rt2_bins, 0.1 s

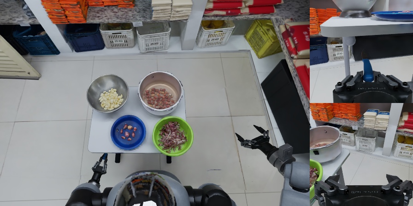R 301 -471 410, 77 30 -57, 36 -93 0, 102. L 242 292 22, 93 -24 -28, -25 -97 0, 21. Camera 57 -15 1344, 38 -2 -92, -2 -100 1

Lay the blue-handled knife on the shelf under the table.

0 128 128 128 128 128 128 0 133 126 128 128 127 128 255
